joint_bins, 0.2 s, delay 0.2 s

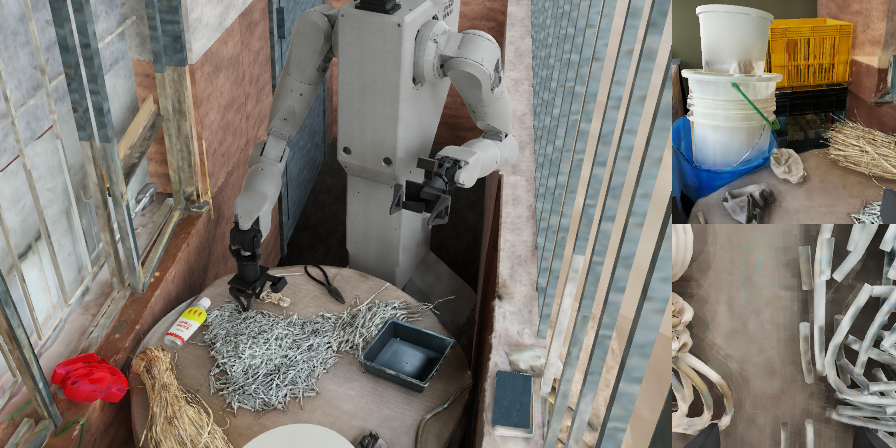R joints -5 -21 23 96 69 -22 92, 469 -172 18, 0 1 -100, 100 4 0, 57. L joints -38 4 3 -146 5 19 -2, 394 236 378, 100 0 -1, 0 -100 -1, 89. Camera 1737 765 1336, -73 -39 -56, -47 88 0

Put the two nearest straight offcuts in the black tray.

126 125 131 128 125 125 127 118 131 129 126 116 129 127 125 253
